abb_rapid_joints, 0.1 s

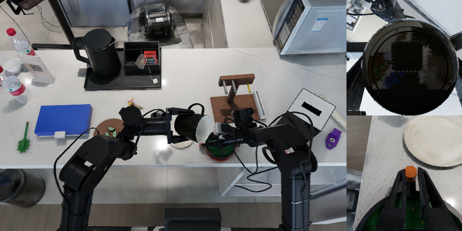R joints 15 132 -66 -6 60 -57, 363 -84 40, -2 90 -44, 100 0 -4, 14. L joints -29 124 -58 -73 -60 -133, 346 -21 227, 4 -100 3, 61 4 79, 83. Camera 2 28 918, 48 1 -88, 1 -100 0
T_ROB_R: MoveAbsJ [14.6,132.0,-65.8,-5.8,59.9,-56.7], vmax, fine, tool0;
T_ROB_R: g_MoveTo 14.5;
T_ROB_L: MoveAbsJ [-28.9,123.9,-58.2,-73.3,-59.7,-133.2], vmax, fine, tool0;
T_ROB_L: g_MoveTo 83.2;

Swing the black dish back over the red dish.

T_ROB_R: g_MoveTo 13.3;
T_ROB_L: MoveAbsJ [-28.7,122.5,-58.7,-73.5,-59.5,-133.0], vmax, fine, tool0;
T_ROB_L: g_MoveTo 42.4;
